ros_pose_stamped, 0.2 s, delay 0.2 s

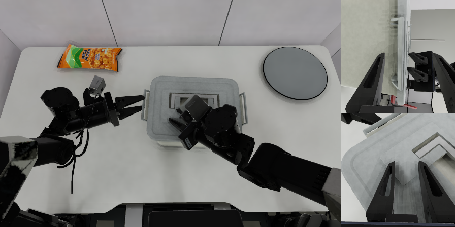R 284 11 157, 58 67 -46, 75 -66 0, 30. L 323 112 154, 35 -93 -12, 3 -11 99, 61. Camera 77 27 673, 38 0 -92, 0 -100 0
right_pose: {position: {x: 0.2838, y: 0.0110, z: 0.1573}, orientation: {x: -0.780, y: -0.353, z: -0.471, w: 0.215}}
right_gripper: {position: 0.0301}
left_pose: {position: {x: 0.3231, y: 0.1118, z: 0.1544}, orientation: {x: 0.736, y: 0.129, z: 0.126, w: 0.653}}
left_gripper: {position: 0.0607}

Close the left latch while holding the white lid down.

right_pose: {position: {x: 0.2848, y: 0.0092, z: 0.1527}, orientation: {x: -0.785, y: -0.353, z: -0.464, w: 0.210}}
right_gripper: {position: 0.0304}
left_pose: {position: {x: 0.3216, y: 0.1061, z: 0.1636}, orientation: {x: 0.771, y: 0.116, z: 0.140, w: 0.611}}
left_gripper: {position: 0.0596}
